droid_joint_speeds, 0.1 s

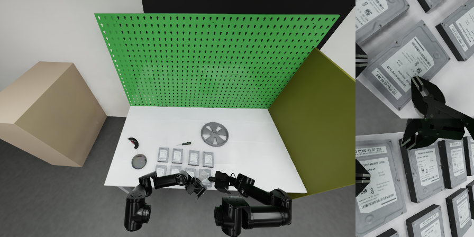R joints -34 -80 88 -109 -35 -7 22, 285 -235 53, 22 70 -68, 96 -29 1, 0. L joints -31 13 -74 -106 95 52 74, 246 -140 64, 30 -29 -91, -70 -72 0, 4. Camera -51 15 1299, 62 3 -79, 4 -100 0

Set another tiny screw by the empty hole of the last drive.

[0.00, 0.00, 0.00, 0.01, 0.00, 0.00, 0.00, 1.00, -0.01, -0.03, -0.03, 0.03, -0.02, 0.00, -0.02, 1.00]
